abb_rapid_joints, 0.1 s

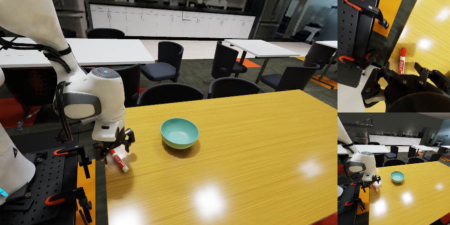R joints -24 2 19 -166 -7 168 68, 343 -23 22, 0 0 -100, 93 37 0, 87. Camera 331 -475 562, 34 74 -59, 93 -35 10
MoveAbsJ [-24.3,2.4,18.6,-165.7,-6.6,168.2,67.9], vmax, fine, tool0;
g_MoveTo 87.4;

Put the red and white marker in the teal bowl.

MoveAbsJ [-24.3,4.2,17.5,-165.1,-9.6,169.3,70.1], vmax, fine, tool0;
g_MoveTo 47.9;
